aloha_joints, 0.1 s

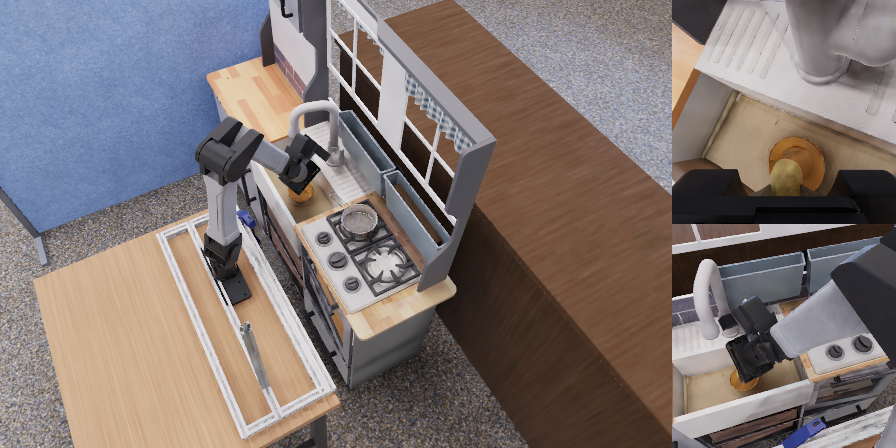R joints 27 103 44 2 -12 11, 291 198 -37, 38 44 -82, 40 -87 -28, 28. Camera -66 -733 1209, 27 50 -83, 88 -47 0
[0.469, 1.791, 0.761, 0.036, -0.218, 0.187, 0.38]

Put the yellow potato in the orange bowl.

[0.472, 1.793, 0.772, 0.037, -0.204, 0.190, 0.30]
